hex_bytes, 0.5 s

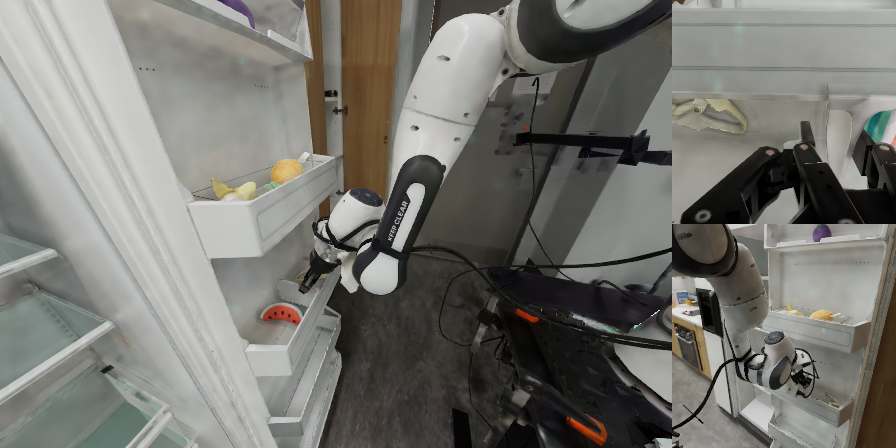R -103 441 476, -46 86 20, -35 4 -94, 31. Camera 521, -1 45 89, 100 3 0

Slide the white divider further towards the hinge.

82281A5C680C7A58125E9
